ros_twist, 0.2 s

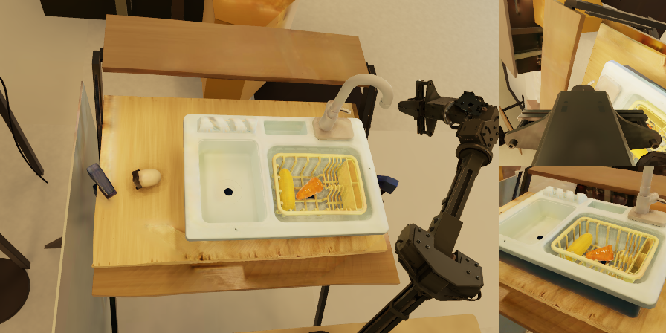R 435 -184 193, 64 29 -71, -66 -25 -71, 0. Camera -8 249 770, 46 -19 -87, -6 -98 18

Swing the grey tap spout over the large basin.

twist: {linear: {x: 0.029, y: 0.010, z: 0.007}, angular: {x: 0.02, y: -0.14, z: 0.03}}
gripper: {position: 0.000}
